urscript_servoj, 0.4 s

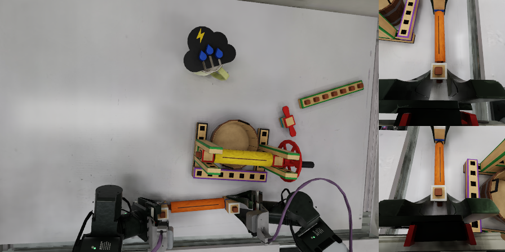R joints 33 91 26 22 -51 -37, 189 -38 29, -6 90 -43, 100 6 -1, 31. L joints -5 80 27 -30 61 80, 179 164 32, 0 -86 -50, -100 -3 4, 31. Camera 449 208 702, -5 -17 -98, 4 -99 16
servoj([0.5846, 1.5940, 0.4516, 0.3856, -0.8972, -0.6446]) # right
rq_move(163) # right
servoj([-0.0838, 1.3924, 0.4721, -0.5206, 1.0613, 1.3935]) # left
rq_move(164) # left

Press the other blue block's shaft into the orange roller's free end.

servoj([0.5949, 1.5873, 0.4567, 0.4020, -0.9113, -0.6415]) # right
rq_move(198) # right
servoj([-0.1042, 1.4096, 0.4910, -0.5177, 1.1031, 1.3950]) # left
rq_move(197) # left
